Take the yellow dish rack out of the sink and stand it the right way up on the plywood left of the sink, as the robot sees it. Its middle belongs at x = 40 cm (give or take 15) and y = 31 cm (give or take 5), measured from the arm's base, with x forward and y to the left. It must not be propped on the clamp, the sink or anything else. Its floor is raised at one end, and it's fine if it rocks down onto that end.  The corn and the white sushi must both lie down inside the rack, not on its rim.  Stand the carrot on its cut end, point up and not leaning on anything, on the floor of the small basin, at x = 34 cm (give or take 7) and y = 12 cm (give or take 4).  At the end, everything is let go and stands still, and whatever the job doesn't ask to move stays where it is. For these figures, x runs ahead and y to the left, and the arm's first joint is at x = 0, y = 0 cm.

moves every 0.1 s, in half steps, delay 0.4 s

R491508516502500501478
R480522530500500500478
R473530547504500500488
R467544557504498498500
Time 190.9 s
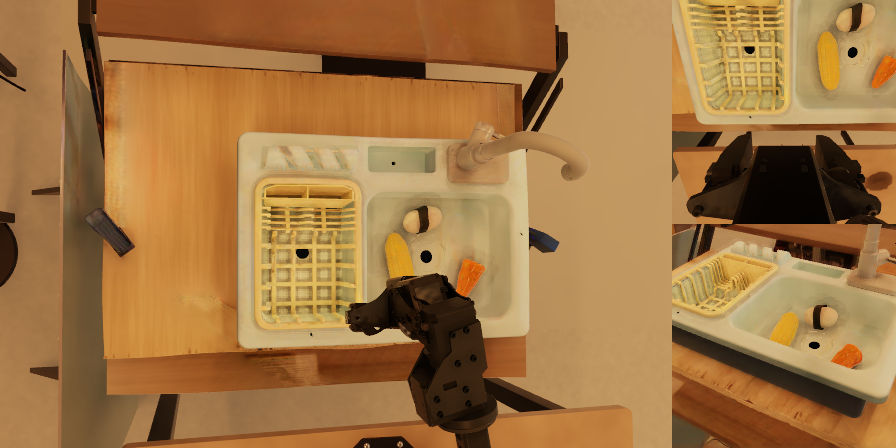C577 R545646229501599488400501500056

R472540549
R471540548499498497500
R469544554501500498500
R469544551501500498500
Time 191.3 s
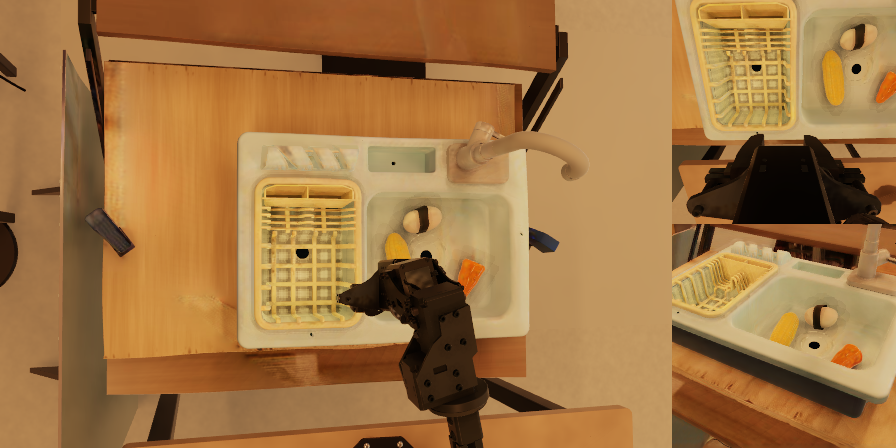C577 R542648236499600494400499501034

R474550545501500498500
R477550540501498498500
R481546533499498497500
R487540527499500497500
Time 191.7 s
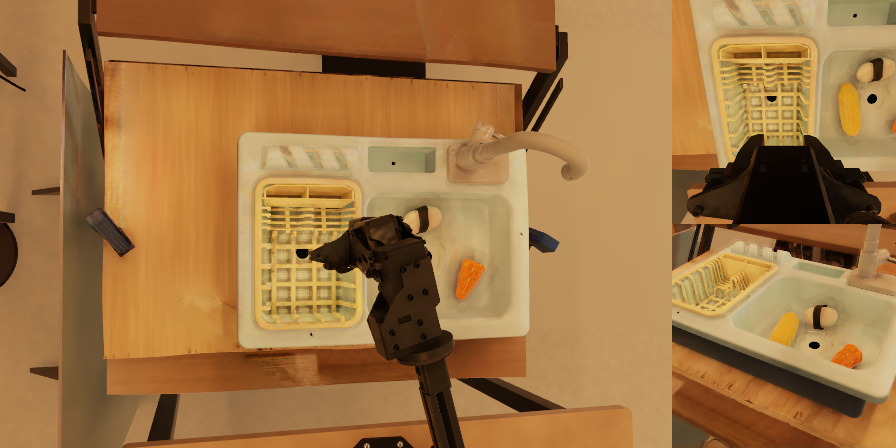C577 R536653246498600498400498502034

R492528514
R496528507
R497530505
R497532505
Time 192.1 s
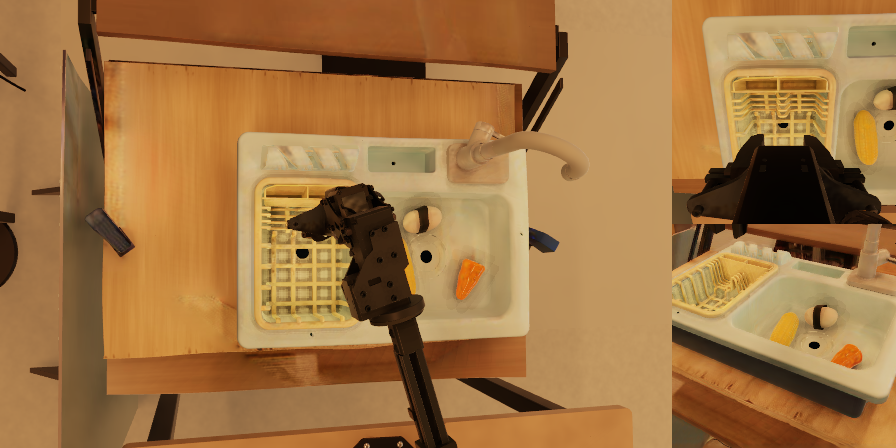C577 R532660254497600501400497501034

R496530502
R499532502496498495500
R499530502496498495500
R497530501495498497500
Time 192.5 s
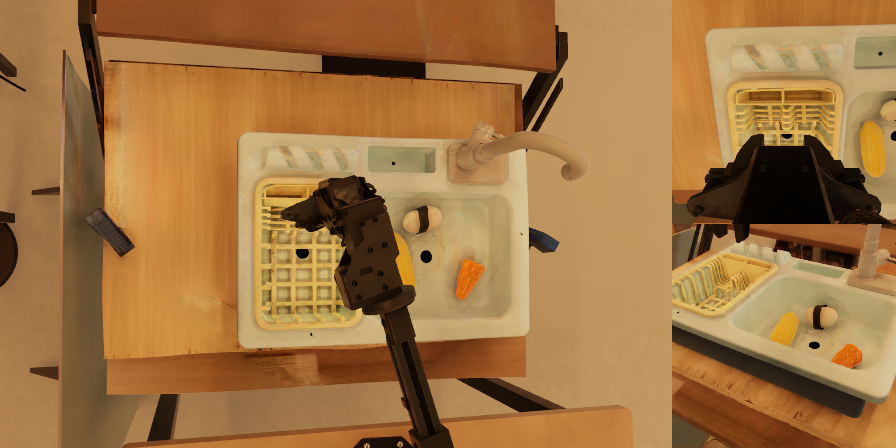C577 R531662256497600503400497502034

R498528499495500497500
R500522500495500497500
R501518498495500497500
R499516497
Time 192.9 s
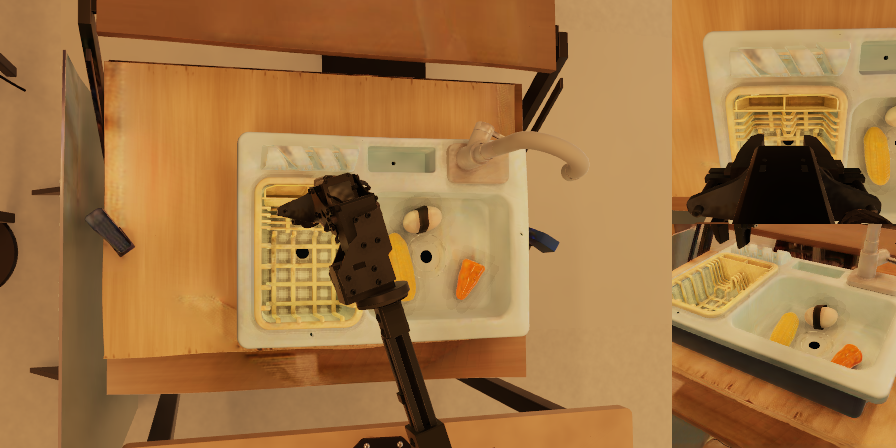C577 R530665257497600504400497501034

R501514498
R501514498
R501514498
R501510498
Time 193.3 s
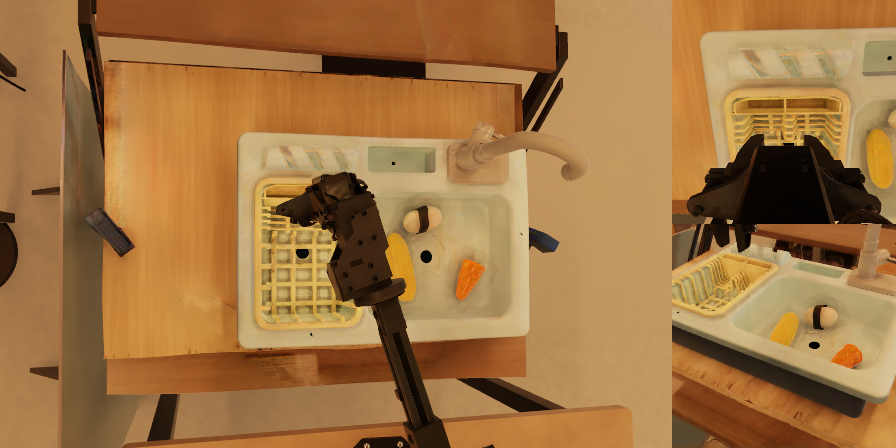C577 R530666257497600503400497502034

R501508498
hold
hold
hold
hold
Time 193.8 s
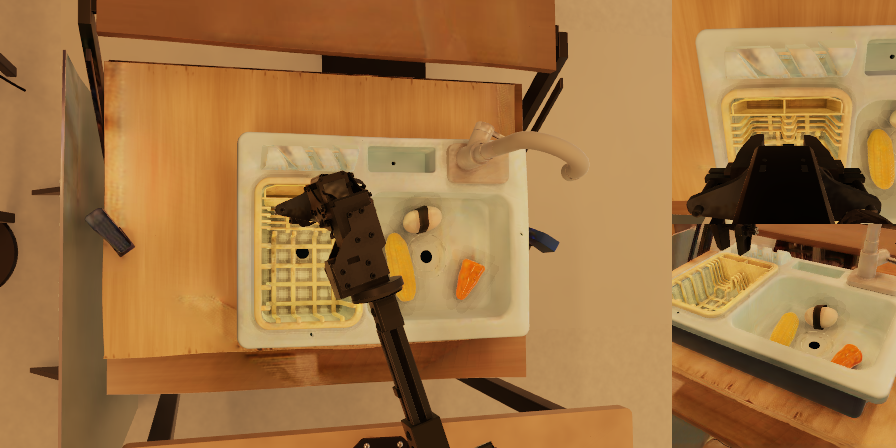C577 R530668257498600502400498502034

R501514498500496500500
R504528498499494497500
R506542494498494496500
R502550492498494499500
R502548492
R503542495
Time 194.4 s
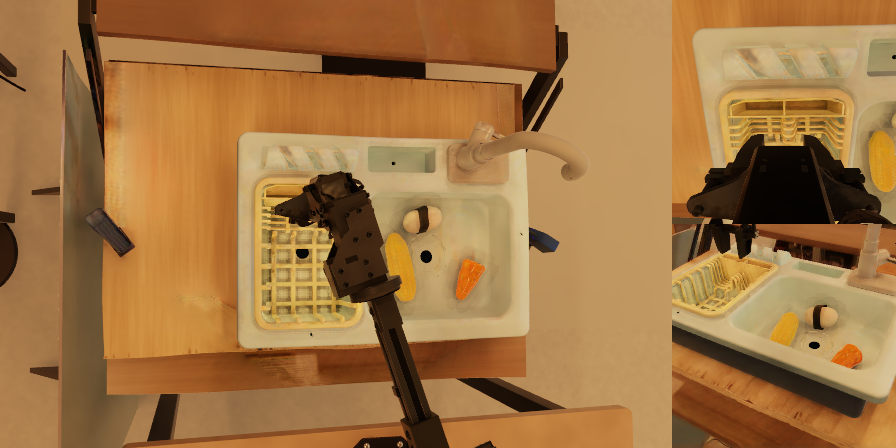C577 R530670257499600502400499502034

R503528499
R503522499
R501512498
R503504499
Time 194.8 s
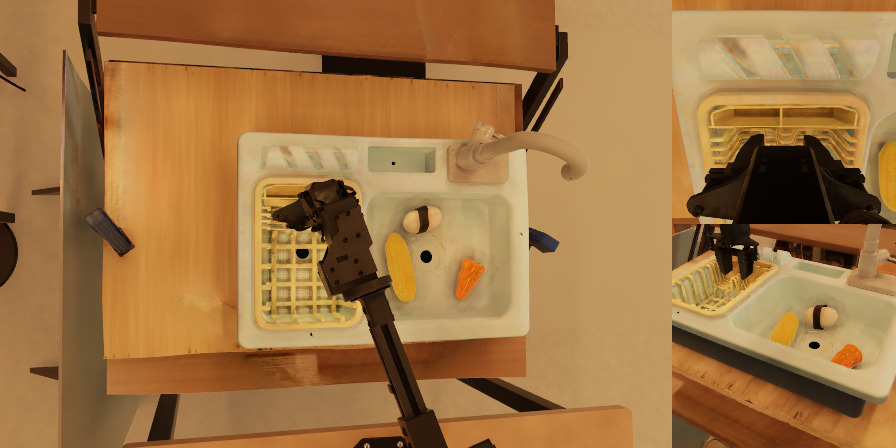C577 R531679256500600501400500500034

R502500501500500500465
R500500500500500500465
R502500501499498502480
R500500500499500502483
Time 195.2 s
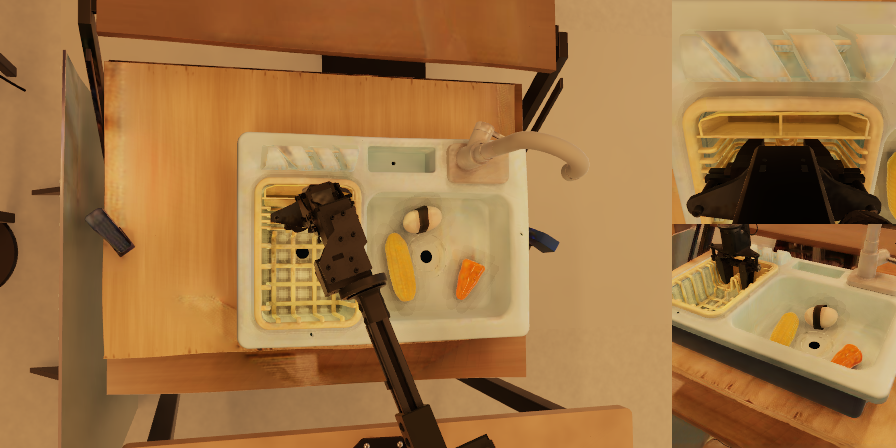C577 R531683256500600501400500499034

R502500501500500500483
R500500500500500500483
R497468501
R497438501
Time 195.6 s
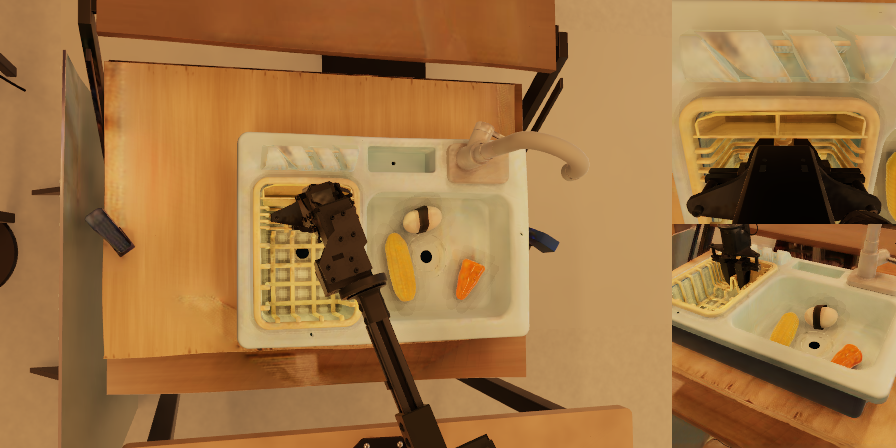C577 R531683256500600501400500499017

R498420499
R498416499
R498430499
R500446500
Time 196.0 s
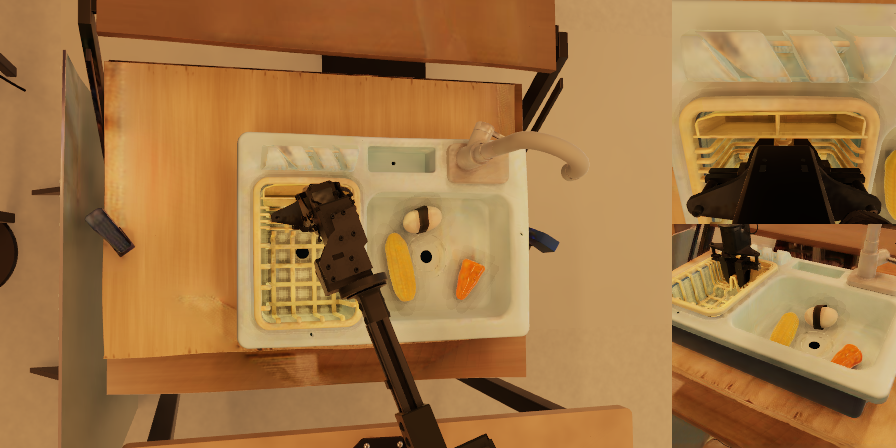C577 R531681256501600500400501499017

R501468498
R499480497
R499488495
R499488497
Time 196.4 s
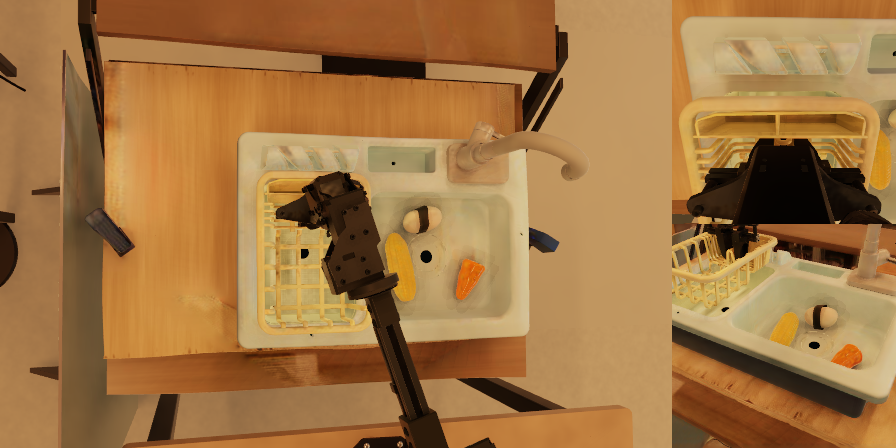C577 R531670256501600498400501499017

R501490498
R501494498
R498496499
hold
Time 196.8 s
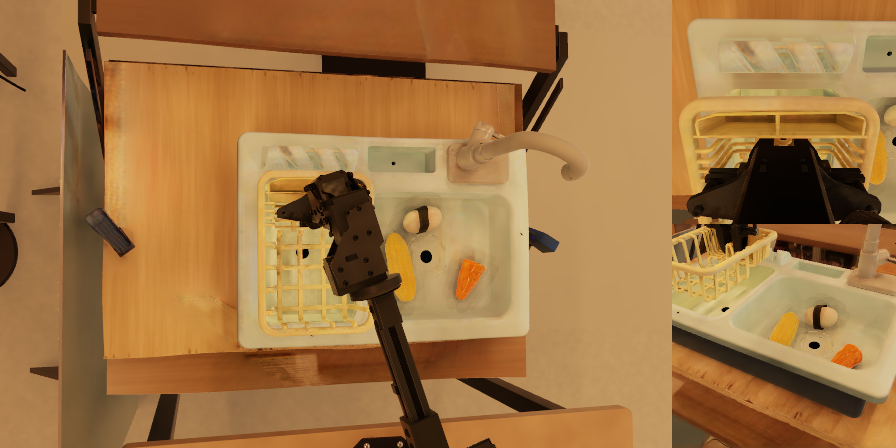C577 R531668256501600498400501499017

hold
hold
R479506497
R457514491496504500490
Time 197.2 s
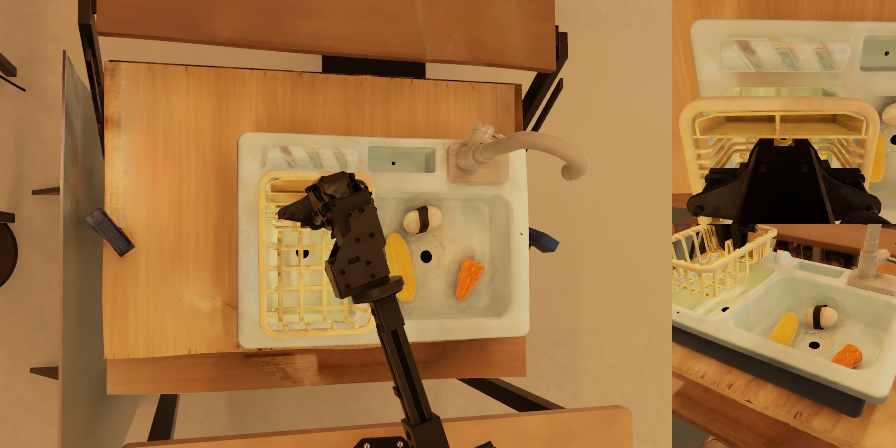C577 R531667256501600499400501499017

R437514489
R426512485
R424514484498498499490
R422512483
R424510484
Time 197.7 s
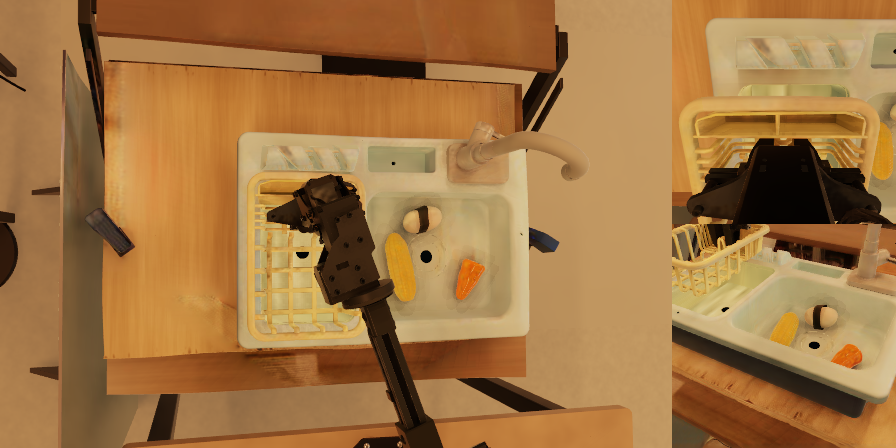C577 R526666255500600500400500500017

R424512484
R450514490
R452526491
R443536491500502500490
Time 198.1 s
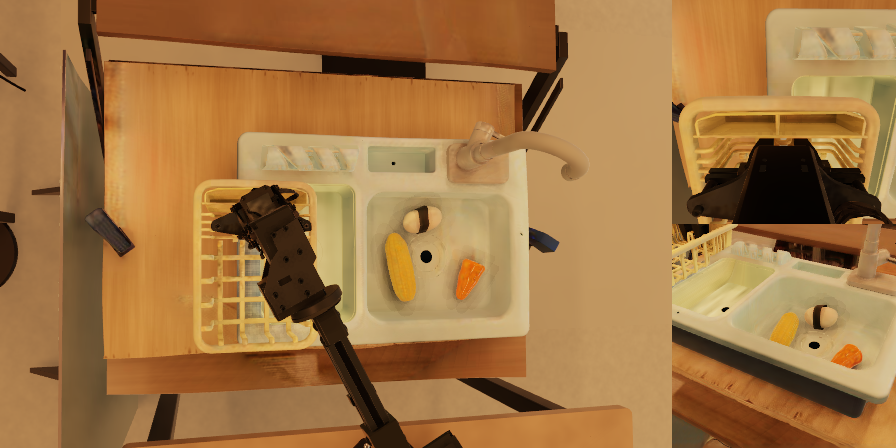C577 R512665253500600501400500499017

R434542490
R447560488
R465576489
R481574494
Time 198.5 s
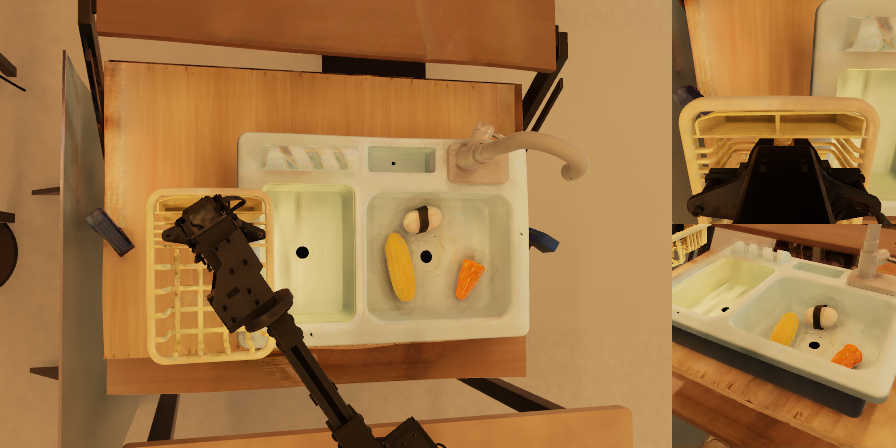C577 R501666250500600501400500499017

R489560496
R496550500
R498548499496502500490
R500542500
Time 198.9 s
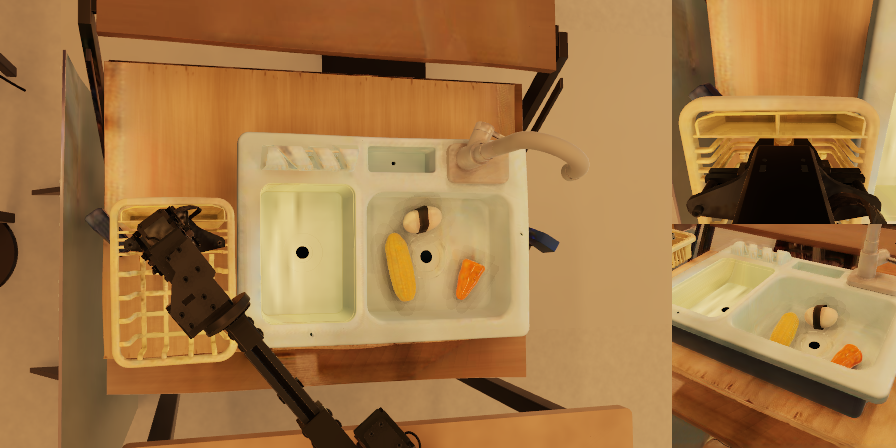C577 R491676249499600502400499498017

R500538500
R500532500
R500528500
R501526503
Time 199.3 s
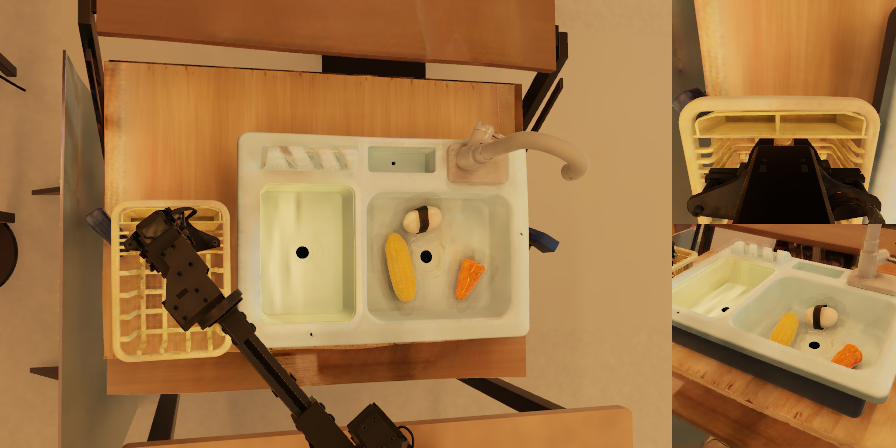C577 R491683248500600501400500498017

R502528501
R500528500
R500526500
R501520503
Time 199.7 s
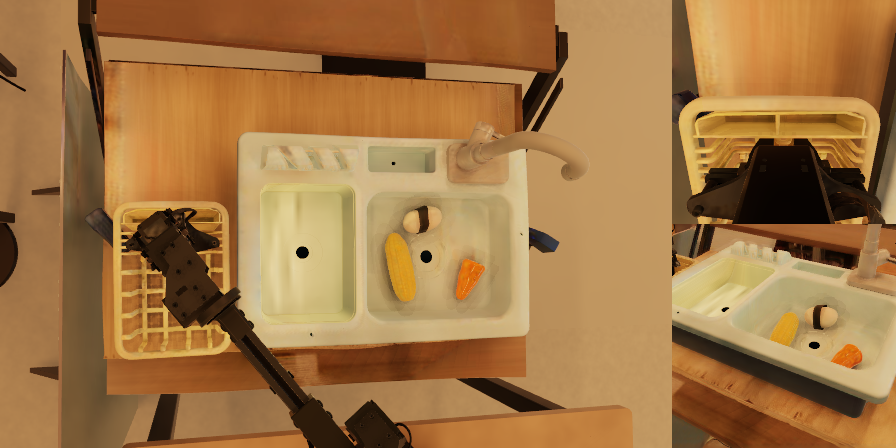C577 R491687248500600501400500498017

R501514503
R499512502500504500515
R499512502499504502515
R502514501499504502512
